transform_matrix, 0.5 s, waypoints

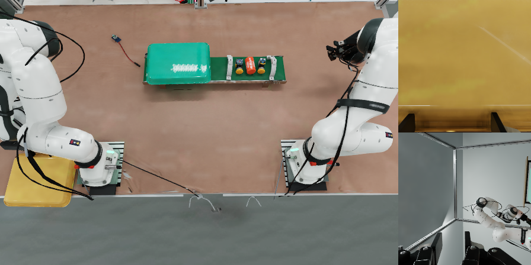R 427 -578 298, 2 93 38, 1 38 -93, 32. L 6 833 14, -55 3 -84, 3 100 1, 88. Camera -178 14 1068, 27 0 -96, -1 -100 -1
right matrix: 1.000 0.010 0.020 0.427 -0.022 0.377 0.926 -0.578 0.002 -0.926 0.377 0.298; gripper: 0.032
left matrix: -0.835 0.025 -0.549 0.006 0.014 1.000 0.026 0.833 0.549 0.014 -0.835 0.014; gripper: 0.088

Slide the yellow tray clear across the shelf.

right matrix: 1.000 0.011 0.018 0.427 -0.021 0.378 0.926 -0.578 0.003 -0.926 0.378 0.298
left matrix: -0.859 -0.002 -0.512 -0.003 -0.005 1.000 0.004 0.827 0.512 0.006 -0.859 0.012
